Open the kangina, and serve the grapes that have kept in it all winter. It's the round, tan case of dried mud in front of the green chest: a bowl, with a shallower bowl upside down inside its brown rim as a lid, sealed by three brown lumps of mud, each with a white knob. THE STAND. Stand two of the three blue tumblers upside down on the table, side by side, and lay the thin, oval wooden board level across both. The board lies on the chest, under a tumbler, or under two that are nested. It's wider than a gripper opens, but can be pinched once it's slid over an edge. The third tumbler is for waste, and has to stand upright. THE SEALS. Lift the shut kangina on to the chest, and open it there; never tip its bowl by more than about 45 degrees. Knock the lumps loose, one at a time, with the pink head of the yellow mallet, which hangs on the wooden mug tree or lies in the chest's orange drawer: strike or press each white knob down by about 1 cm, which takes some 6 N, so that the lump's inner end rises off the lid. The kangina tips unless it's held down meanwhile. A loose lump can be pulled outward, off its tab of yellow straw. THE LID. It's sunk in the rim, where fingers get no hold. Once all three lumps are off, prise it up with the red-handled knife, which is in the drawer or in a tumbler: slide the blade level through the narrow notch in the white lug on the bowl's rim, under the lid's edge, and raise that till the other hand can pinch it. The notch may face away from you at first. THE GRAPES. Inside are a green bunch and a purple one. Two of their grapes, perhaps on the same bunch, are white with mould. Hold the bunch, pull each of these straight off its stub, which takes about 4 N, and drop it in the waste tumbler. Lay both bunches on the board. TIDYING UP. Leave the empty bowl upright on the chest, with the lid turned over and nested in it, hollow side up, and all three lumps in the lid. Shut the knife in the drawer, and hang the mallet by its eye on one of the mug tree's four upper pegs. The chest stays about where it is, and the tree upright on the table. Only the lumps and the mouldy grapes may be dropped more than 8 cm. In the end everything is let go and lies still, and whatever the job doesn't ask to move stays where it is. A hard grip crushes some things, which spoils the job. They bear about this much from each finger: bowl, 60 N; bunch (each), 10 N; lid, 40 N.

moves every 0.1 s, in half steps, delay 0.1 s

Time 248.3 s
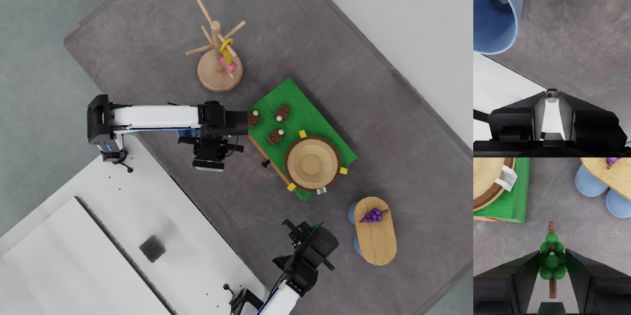C583 R554783235528592528568502427032 L480787286494593464599501485016

R564494481495526506500 L462500557527502497500
R567496481495528506500 L459506557527502497500
R563496483496526505500 L466506555528504495500
R563500483496528505500 L471506549525504495500
R565502480495530506500 L475506544522502496500
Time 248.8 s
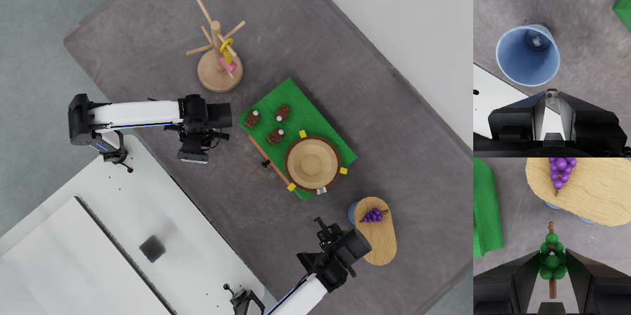C583 R571782232529593520551502414032 L471789299495599485599503483016

R564502478495528506500 L476506540520502496500
R562506480495528506500 L481504534515502495500
R564510481495530506500 L485502527512502495500
R561510481495528506500 L488502524511502496500
R550508482495524506500 L493498515507502498500
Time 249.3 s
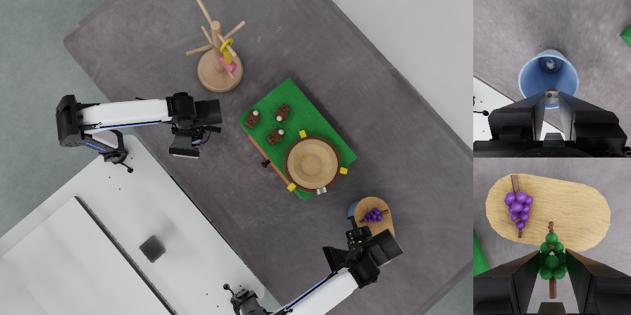C583 R588782229530595511531501405032 L466791306497600498598503483016

R537508484495520506500 L496496507
R527508487496516505500 L499496502
R522508490496514505500 L499496502
R515506492497510503500 L499494502
R512506492497508503500 L499494502
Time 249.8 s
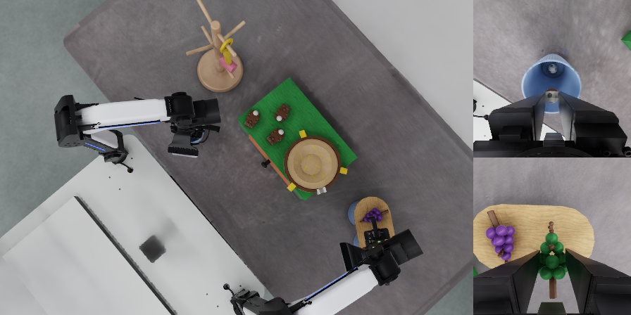C583 R597783226529596506519500402032 L466791307497600500598503482016

R511506491497508503500 L499496502
R512506492496508505500
R509508492496508505500
R509508492496508505500
R507506492497506503500
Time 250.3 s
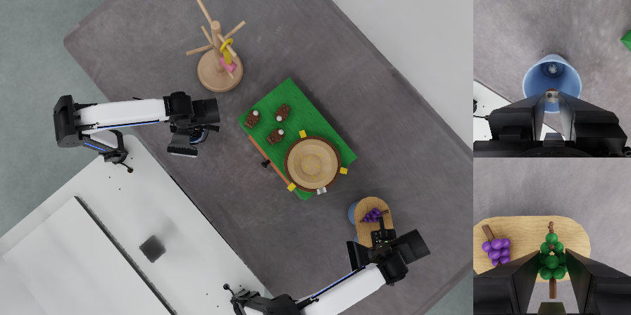C583 R601783226528596504514500401032 L465791308497600500598503482016

R500506494
R497504495
R495506496
R497506497
R497506497
R497504497
R497502497
